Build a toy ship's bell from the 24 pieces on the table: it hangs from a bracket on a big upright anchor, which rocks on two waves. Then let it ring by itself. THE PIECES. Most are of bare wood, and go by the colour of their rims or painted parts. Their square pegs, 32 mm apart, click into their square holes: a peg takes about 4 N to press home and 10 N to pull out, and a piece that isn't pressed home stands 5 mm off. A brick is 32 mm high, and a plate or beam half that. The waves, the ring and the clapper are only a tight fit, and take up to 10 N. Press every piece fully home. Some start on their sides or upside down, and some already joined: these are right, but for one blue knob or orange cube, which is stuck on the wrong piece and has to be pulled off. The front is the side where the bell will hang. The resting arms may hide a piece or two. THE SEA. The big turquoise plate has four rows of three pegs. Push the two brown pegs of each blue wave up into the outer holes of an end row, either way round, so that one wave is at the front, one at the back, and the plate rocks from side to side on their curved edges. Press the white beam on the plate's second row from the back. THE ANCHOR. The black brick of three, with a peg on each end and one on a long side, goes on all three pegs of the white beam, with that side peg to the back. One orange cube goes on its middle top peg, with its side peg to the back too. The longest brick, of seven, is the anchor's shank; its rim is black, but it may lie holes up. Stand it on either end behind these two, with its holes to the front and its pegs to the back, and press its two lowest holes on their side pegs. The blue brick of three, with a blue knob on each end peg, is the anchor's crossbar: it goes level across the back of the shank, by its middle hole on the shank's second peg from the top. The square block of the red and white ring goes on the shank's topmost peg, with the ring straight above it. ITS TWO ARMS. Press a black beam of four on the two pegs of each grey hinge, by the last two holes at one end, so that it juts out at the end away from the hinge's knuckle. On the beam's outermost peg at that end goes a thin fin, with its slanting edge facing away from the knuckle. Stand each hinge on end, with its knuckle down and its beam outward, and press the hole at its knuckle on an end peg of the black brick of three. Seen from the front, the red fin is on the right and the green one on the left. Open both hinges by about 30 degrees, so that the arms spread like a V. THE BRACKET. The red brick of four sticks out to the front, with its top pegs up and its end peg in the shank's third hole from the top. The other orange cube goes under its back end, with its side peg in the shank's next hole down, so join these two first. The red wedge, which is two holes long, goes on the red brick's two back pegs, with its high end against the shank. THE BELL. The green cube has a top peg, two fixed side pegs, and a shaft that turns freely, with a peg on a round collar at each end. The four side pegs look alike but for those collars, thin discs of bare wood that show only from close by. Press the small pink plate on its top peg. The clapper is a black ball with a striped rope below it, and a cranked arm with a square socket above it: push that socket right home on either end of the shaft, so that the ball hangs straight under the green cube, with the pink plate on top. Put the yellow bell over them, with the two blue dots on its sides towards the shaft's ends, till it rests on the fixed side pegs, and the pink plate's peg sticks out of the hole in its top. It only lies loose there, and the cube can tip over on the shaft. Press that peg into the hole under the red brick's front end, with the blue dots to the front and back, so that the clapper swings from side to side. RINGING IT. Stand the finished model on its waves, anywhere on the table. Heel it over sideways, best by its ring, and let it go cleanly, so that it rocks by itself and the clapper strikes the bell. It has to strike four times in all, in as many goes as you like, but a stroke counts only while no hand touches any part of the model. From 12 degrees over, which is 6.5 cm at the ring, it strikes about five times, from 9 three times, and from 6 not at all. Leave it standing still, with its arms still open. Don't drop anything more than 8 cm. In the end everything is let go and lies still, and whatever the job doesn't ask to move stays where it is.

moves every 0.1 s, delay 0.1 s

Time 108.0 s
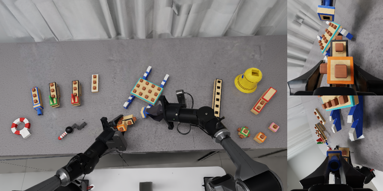C565 R498693324414546524529581448016 L474709320552536578532576443043

R501496501 L498507499498500502490
R500496501 L499507498
R500496501 L499506498
R500496501 L500506498
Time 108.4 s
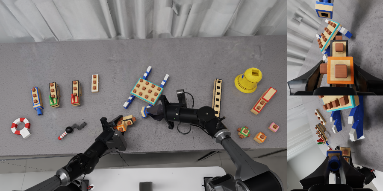C565 R499693324414546524528581448016 L474709320551537578533575443043

R500497500 L500505499
R500498500 L500504499
L499503499
hold
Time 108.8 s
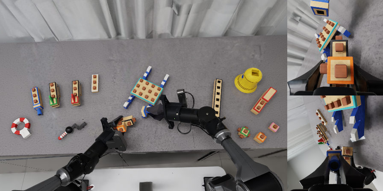C565 R499692324414545525528581449016 L473711319551538577531575442043

hold
hold
hold
L493489508495495496490
L486480516491491492490
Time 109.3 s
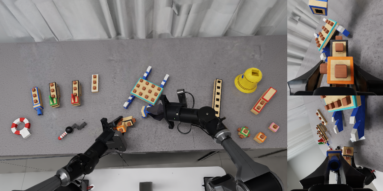C565 R499692324414545525528581449016 L473711319550540577531575441043

L482473522488488489490
L481470524488486487490
L481474522487486488490
L481477521487486488490
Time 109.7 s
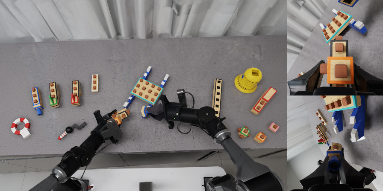C565 R499692324414545525528581449016 L467706326544545578546563437043

L481479521487485488490
L482481521486484488490
L482485521485484489490
L481488520485483491490
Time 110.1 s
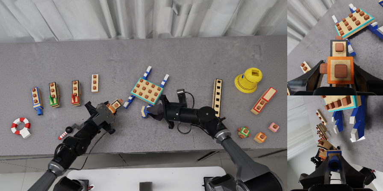C565 R499692324414545525528581449016 L461700333536552577564547439043

L481490520486483491490
L481491520486482491490
L481492520487482492490
L481492520487482492490
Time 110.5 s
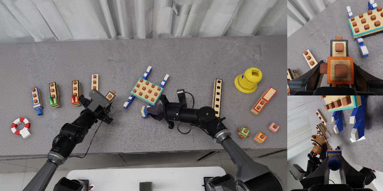C565 R499692324414545525528581449016 L454698340526562574579531446043

L480494519488482493490
L480495519488481493490
L480496518489481494490
L479496517489480495490
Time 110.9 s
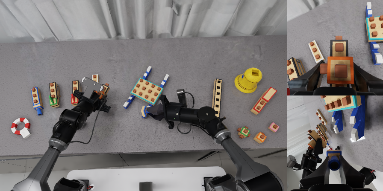C565 R499692324414545525528581449016 L448698346517571569590517461043

L479497516489480496490
L478498516489479496490
L477500516490479496490
L477501515491478497490
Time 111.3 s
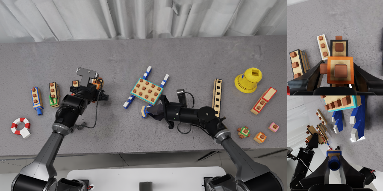C565 R499692324414545525528581449016 L443699353506579562598508480043

L477504514491480497490
L478504511491482497490
L482501505494487498490
L487501500496491499490
